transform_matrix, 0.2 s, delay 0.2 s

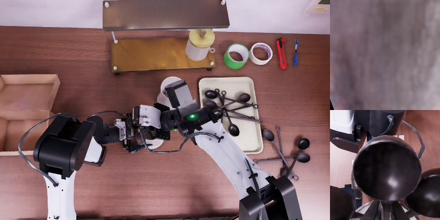R 316 37 146, 0 77 -63, 100 0 0, 12. L 314 17 51, 8 -100 -4, -100 -8 0, 84. Camera 150 2 864, 29 -5 -96, -1 -100 5
right matrix: -0.002 1.000 0.001 0.316 0.634 0.001 0.773 0.037 0.773 0.002 -0.634 0.146; gripper: 0.012
left matrix: 0.003 -0.996 0.084 0.314 -0.045 -0.084 -0.995 0.017 0.999 -0.001 -0.045 0.051; gripper: 0.084

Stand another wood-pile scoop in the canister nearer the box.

right matrix: -0.002 1.000 0.001 0.316 0.634 0.001 0.773 0.037 0.773 0.002 -0.634 0.147; gripper: 0.042
left gripper: 0.070
